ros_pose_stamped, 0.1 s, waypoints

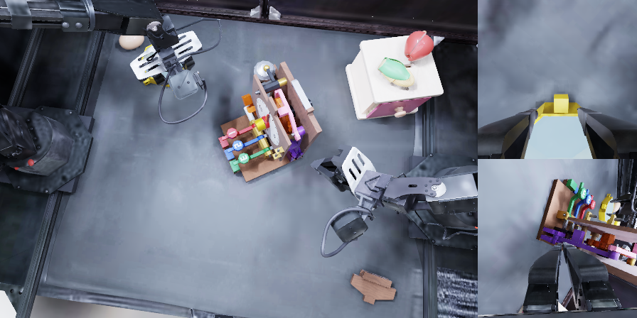R 17 -148 116, 26 67 -70, 35 60 71, 0. L 211 188 52, 1 -1 -100, -62 79 -1, 43. Camera -128 -18 718, 23 4 -97, 13 -99 -1
right_pose: {position: {x: 0.0170, y: -0.1480, z: 0.1165}, orientation: {x: 0.220, y: 0.894, z: 0.386, w: 0.051}}
right_gripper: {position: 0.0000}
left_pose: {position: {x: 0.2115, y: 0.1881, z: 0.0517}, orientation: {x: -0.326, y: 0.946, z: -0.005, w: 0.002}}
left_gripper: {position: 0.0430}

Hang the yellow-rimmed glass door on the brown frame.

right_pose: {position: {x: 0.0165, y: -0.1476, z: 0.1160}, orientation: {x: 0.220, y: 0.894, z: 0.388, w: 0.047}}
left_pose: {position: {x: 0.2080, y: 0.1921, z: 0.0334}, orientation: {x: -0.323, y: 0.946, z: 0.004, w: 0.000}}
left_gripper: {position: 0.0443}
